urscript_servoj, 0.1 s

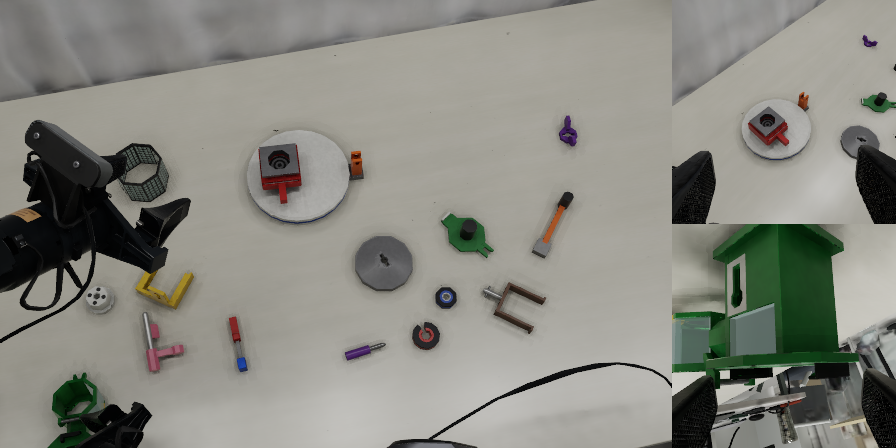R joints 77 137 -106 -47 23 -103, 157 305 86, 39 66 -64, -72 65 23, 77. L joints -4 79 -69 -47 48 60, 358 151 327, 59 -58 -56, -69 -72 3, 78. Camera -6 9 986, 42 -5 -91, -13 -99 0
servoj([1.3493, 2.3926, -1.8444, -0.8257, 0.3928, -1.7902]) # right
rq_move(58) # right
servoj([-0.0724, 1.3703, -1.1997, -0.8285, 0.8355, 1.0386]) # left
rq_move(55) # left

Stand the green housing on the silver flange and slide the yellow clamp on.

servoj([1.3264, 2.3023, -1.7915, -0.7108, 0.4223, -1.8927]) # right
rq_move(56) # right
servoj([-0.1302, 1.5740, -1.3133, -0.5941, 0.9317, 0.8324]) # left
rq_move(54) # left
